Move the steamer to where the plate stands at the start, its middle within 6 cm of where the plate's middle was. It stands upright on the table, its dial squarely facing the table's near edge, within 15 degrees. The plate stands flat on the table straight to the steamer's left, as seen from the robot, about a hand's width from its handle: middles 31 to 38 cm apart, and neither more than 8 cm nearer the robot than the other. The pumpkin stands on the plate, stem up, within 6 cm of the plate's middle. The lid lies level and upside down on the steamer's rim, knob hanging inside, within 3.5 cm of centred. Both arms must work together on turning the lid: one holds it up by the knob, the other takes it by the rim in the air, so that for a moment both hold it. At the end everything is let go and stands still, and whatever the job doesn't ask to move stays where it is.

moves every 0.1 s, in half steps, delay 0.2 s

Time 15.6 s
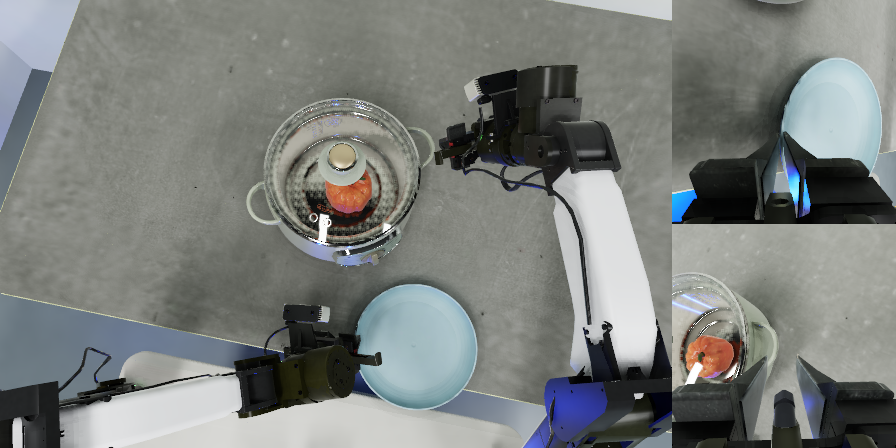C577 R540669320462584538590525535029 L507702246552581528585448491004

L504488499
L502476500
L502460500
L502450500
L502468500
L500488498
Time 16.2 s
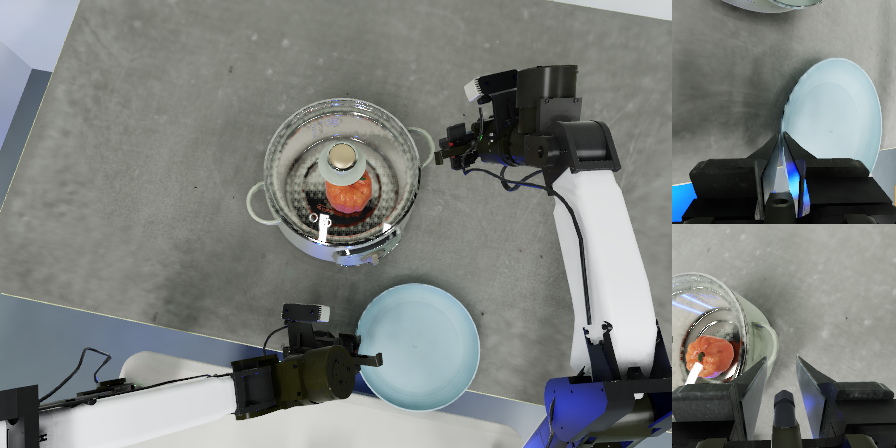C577 R540669320462584538590525535029 L507694246553580528584447490000

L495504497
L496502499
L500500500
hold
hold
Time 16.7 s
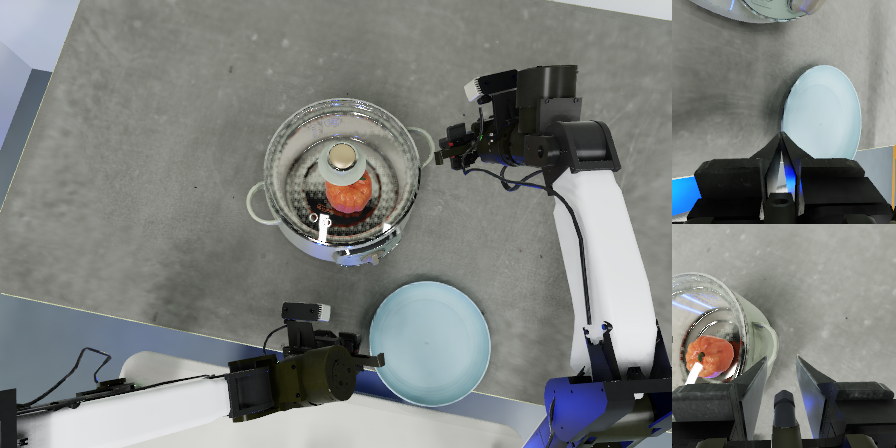C577 R540669320462584538590525535029 L507694246553580528584447490000

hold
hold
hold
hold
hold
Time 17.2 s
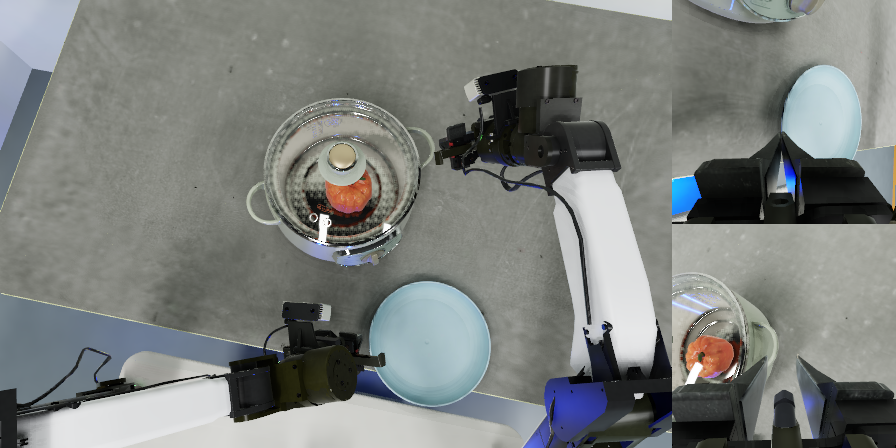C577 R540669320462584538590525535029 L507694246553580528585448490000

L502500498500500498534
L503500493500500498534
L506500489500500500524
L508502486500500500505
L506502491
hold
L501498504
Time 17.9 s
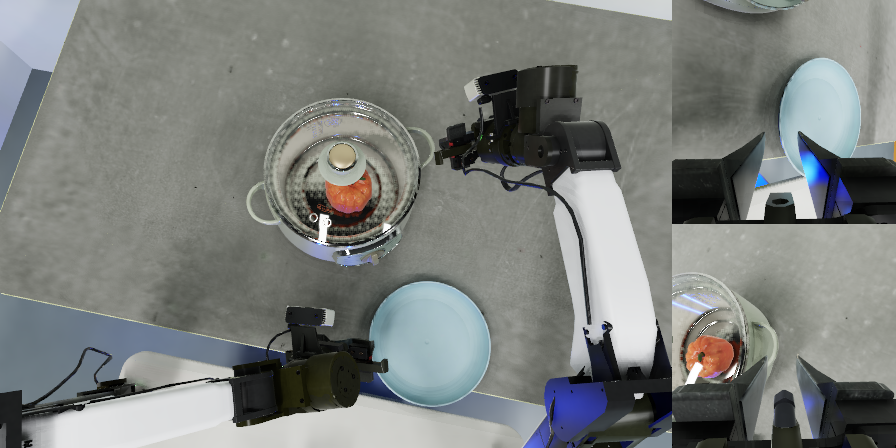C577 R540669320462584538590525535029 L509694243553581526585448489034

L501496506
L501496504
hold
hold
hold
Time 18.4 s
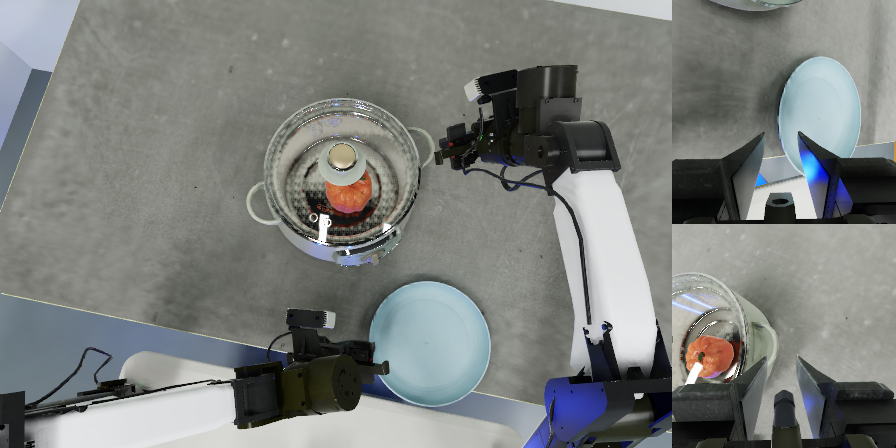C577 R540669320462584538590525535029 L509694243553580527585448490034

hold
L507506503
L511512506
L516518507
L516518507
L511512504
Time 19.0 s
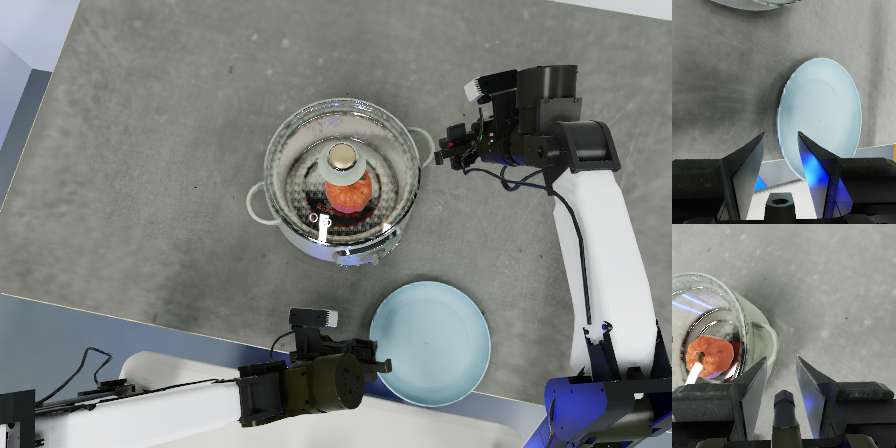C577 R540669320462584538590525535029 L511696245553580528585447491034

L509510504
L509512504
L507514503
L506514501
L508514500
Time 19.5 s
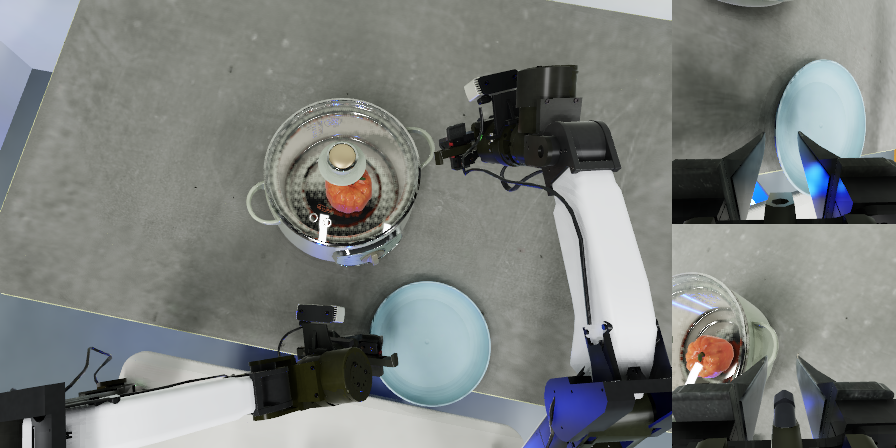C577 R540669320462584538590525535029 L513699246553580529584447491034

L506514501
L504508499
L502504498
L502504498
L502504498
